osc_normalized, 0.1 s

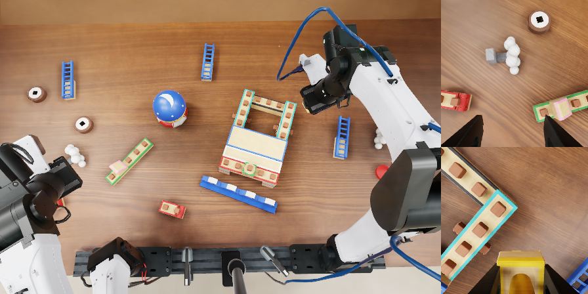R 388 -221 123, 18 5 -98, 41 -91 3, 31. L 195 377 190, 48 30 -82, 53 -85 0, 43. Camera 61 29 780, 30 -1 -95, -2 -100 0

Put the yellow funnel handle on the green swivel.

[-0.042, 0.074, 0.014, 0.001, 0.006, 0.071, 1.00, 0.000, 0.000, 0.000, 0.000, 0.000, 0.000, 0.06]
